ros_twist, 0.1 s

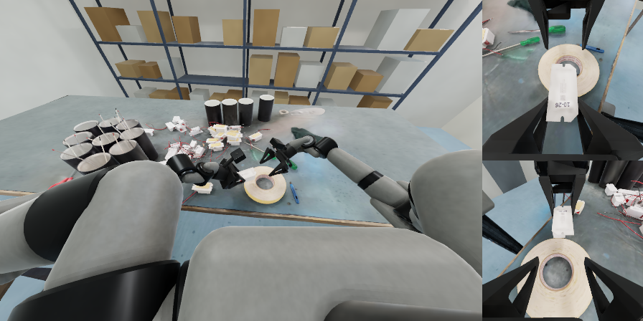R 444 -49 107, -34 77 -54, 92 39 -3, 75. L 398 62 102, 30 -68 -66, -91 -41 1, 42. Base. Camera 64 61 547, 69 0 -72, 0 -100 1

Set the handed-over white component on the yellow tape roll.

right_twist: {linear: {x: 0.015, y: 0.051, z: 0.006}, angular: {x: 0.05, y: -0.07, z: -0.15}}
right_gripper: {position: 0.076}
left_twist: {linear: {x: 0.000, y: 0.000, z: 0.000}, angular: {x: 0.00, y: 0.00, z: 0.00}}
left_gripper: {position: 0.000}
cmd_vel: {linear: {x: 0.000, y: 0.000}, angular: {z: 0.00}}
